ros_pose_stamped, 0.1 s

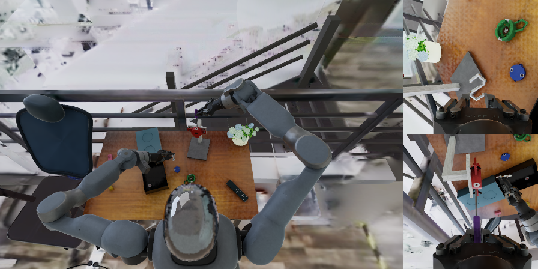R 594 -4 415, 19 70 -68, -96 27 2, 13. L 514 154 121, 41 -66 -63, -39 50 -77, 27. Camera -94 -32 1268, 55 1 -84, -1 -100 -1
right_pose: {position: {x: 0.5936, y: -0.0044, z: 0.4146}, orientation: {x: -0.549, y: 0.735, z: 0.247, w: 0.312}}
right_gripper: {position: 0.0126}
left_pose: {position: {x: 0.5140, y: 0.1539, z: 0.1206}, orientation: {x: -0.278, y: 0.859, z: -0.418, w: 0.102}}
left_gripper: {position: 0.0272}

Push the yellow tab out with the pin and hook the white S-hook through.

right_pose: {position: {x: 0.5937, y: -0.0044, z: 0.4149}, orientation: {x: -0.549, y: 0.735, z: 0.247, w: 0.311}}
right_gripper: {position: 0.0000}
left_pose: {position: {x: 0.5304, y: 0.1488, z: 0.1262}, orientation: {x: -0.340, y: 0.834, z: -0.430, w: 0.053}}
left_gripper: {position: 0.0000}
